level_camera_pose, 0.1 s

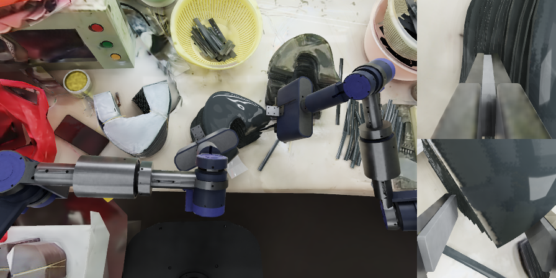R 185 751 249, -41 91 5, 9 -1 100, 44. L -5 747 181, -6 94 34, 89 -10 43, 0. Camera 845, 1 97 25, 100 -2 0
R546688312459591505509499600044 L499687295494594534589490543000

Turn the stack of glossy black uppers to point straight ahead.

R546688310459591507514499599042 L499686297494594533591491541000
